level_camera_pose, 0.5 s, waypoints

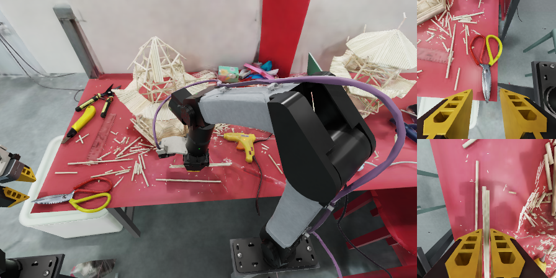R -29 532 320, -17 99 -3, -5 2 100, 7. L -434 501 226, 61 79 9, 15 -1 -99, 40. Camera 589, 3 79 62, 100 -4 0
R493633330483599497495502600007 L391625307561579509515499401040

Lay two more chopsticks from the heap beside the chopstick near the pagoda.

R488639332480598499495500600000 L391625306560579509516499401040
